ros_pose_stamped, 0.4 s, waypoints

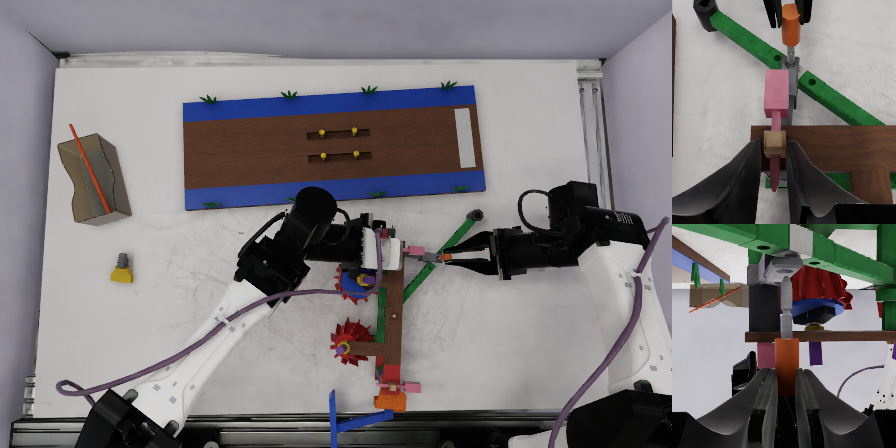R 349 -212 129, -5 71 -70, -100 -7 -1, 12. L 362 -107 143, -4 -94 -33, -100 5 -3, 12. Camera 310 -6 841, 13 -1 -99, 0 -100 1
right_pose: {position: {x: 0.3492, y: -0.2123, z: 0.1290}, orientation: {x: -0.676, y: 0.627, z: 0.282, w: 0.267}}
right_gripper: {position: 0.0124}
left_pose: {position: {x: 0.3622, y: -0.1071, z: 0.1431}, orientation: {x: 0.557, y: -0.594, z: 0.408, w: 0.412}}
left_gripper: {position: 0.0119}

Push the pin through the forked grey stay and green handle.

right_pose: {position: {x: 0.3447, y: -0.2120, z: 0.1225}, orientation: {x: -0.679, y: 0.625, z: 0.278, w: 0.267}}
right_gripper: {position: 0.0000}
left_pose: {position: {x: 0.3611, y: -0.1053, z: 0.1382}, orientation: {x: 0.567, y: -0.588, z: 0.400, w: 0.416}}
left_gripper: {position: 0.0000}
